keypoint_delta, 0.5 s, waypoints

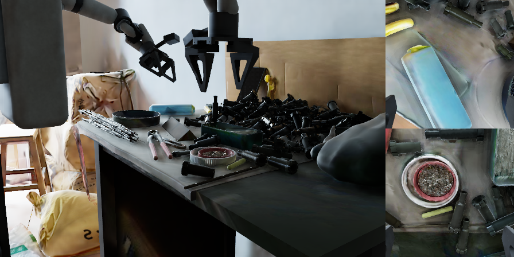R 58 66 741, -1 100 0, 81 1 59, 89. L -87 83 1258, 53 71 -47, -42 -26 -87, 89. Camera 210, 0 20 98, 100 0 0

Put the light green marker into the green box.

R500500500501500499501500499 L449540532583457527468524516
